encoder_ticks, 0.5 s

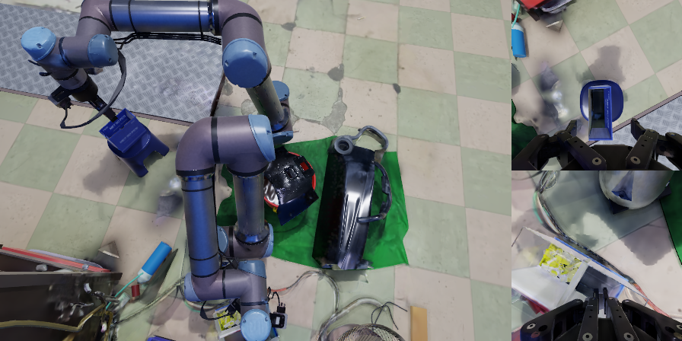R joints 25 -119 151 -121 -90 -46, 215 -476 72, 0 -1 -100, 32 95 -1, 9. L joints -65 -73 69 -86 -90 135, -498 -57 334, 1 0 -100, -95 32 -1, 88. Camera 171 -354 1132, -13 33 -94, 93 35 0
2327,689,3762,672,1021,1527,9,1307,1215,2833,1071,1028,3581,88

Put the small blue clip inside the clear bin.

2326,697,3770,657,1021,1527,7,1307,1215,2833,1071,1028,3581,88
